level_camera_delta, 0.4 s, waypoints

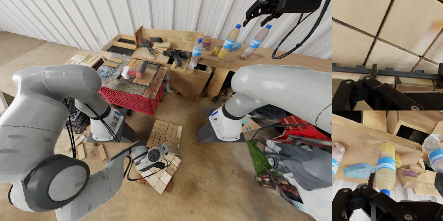R 438 206 609, -1 89 46, -100 0 -1, 88. L -56 923 87, 4 99 17, -98 0 22, 88. Camera 987, 0 88 48, 100 0 0

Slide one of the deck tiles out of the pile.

L504501549498501501500
